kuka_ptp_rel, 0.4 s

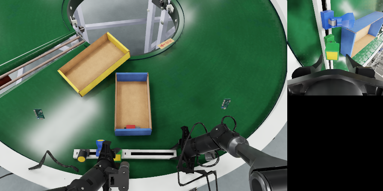R joints 3 93 -33 52 46 55, 211 -156 18, -1 56 -83, 100 0 -2, 30. L joints -72 78 -29 75 26 -36, 186 44 82, 60 -41 -69, 75 -1 66, 49. Camera -2 2 850, 48 -6 -88, -2 -100 5

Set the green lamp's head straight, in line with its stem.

R: PTP_REL {A1 0.41, A2 -0.13, A3 0.20, A4 0.09, A5 -0.75, A6 -0.01}
R: GRIP(0.0)
L: PTP_REL {A1 2.04, A2 2.11, A3 0.65, A4 7.43, A5 -1.34, A6 -6.45}
L: GRIP(44.4)
